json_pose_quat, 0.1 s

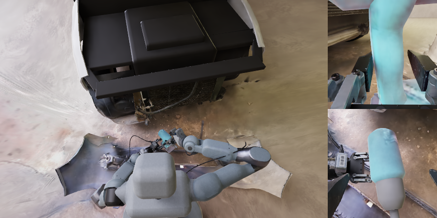R 392 -81 482, 49 38 -78, 57 -82 -3, 98. L 441 -49 308, 55 -83 1, -83 -55 -1, 43. Camera -91 -42 1652, 53 0 -85, -4 -100 -2
{"right": {"position": [0.392, -0.081, 0.482], "rotation": [0.114, -0.903, -0.279, -0.308], "gripper": 0.098}, "left": {"position": [0.441, -0.049, 0.308], "rotation": [0.333, 0.619, -0.336, 0.627], "gripper": 0.043}}

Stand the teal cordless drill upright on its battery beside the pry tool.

{"right": {"position": [0.391, -0.080, 0.480], "rotation": [0.115, -0.903, -0.279, -0.305], "gripper": 0.099}, "left": {"position": [0.446, -0.050, 0.323], "rotation": [0.335, 0.607, -0.330, 0.640], "gripper": 0.000}}
